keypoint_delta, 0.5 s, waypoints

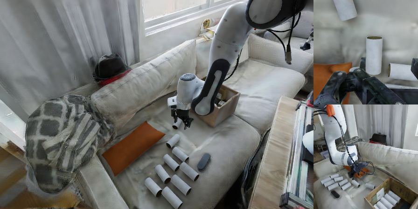R 102 751 578, -5 100 -3, 71 2 -70, 71. Camera 1071, -4 70 71, 100 6 0

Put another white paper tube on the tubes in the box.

R464589474488498503497503498
